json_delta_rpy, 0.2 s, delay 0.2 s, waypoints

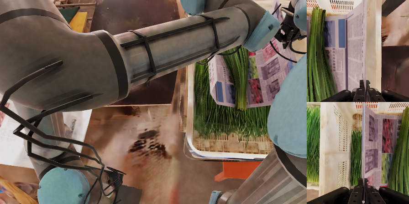R 604 -270 326, 2 -12 -99, -18 98 -12, 3. L 561 -23 329, -2 12 -99, -17 98 12, 3. Camera 51 -7 962, 37 19 -91, 23 -97 -11

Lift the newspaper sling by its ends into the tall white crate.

{"right": {"position": {"x": -1.7, "y": -15.0, "z": -33.0}, "rotation": {"roll": 1.5, "pitch": 0.1, "yaw": 0.4}, "grip": 0.00}, "left": {"position": {"x": -1.6, "y": -17.7, "z": -32.7}, "rotation": {"roll": -1.4, "pitch": 0.1, "yaw": 0.4}, "grip": 0.00}}
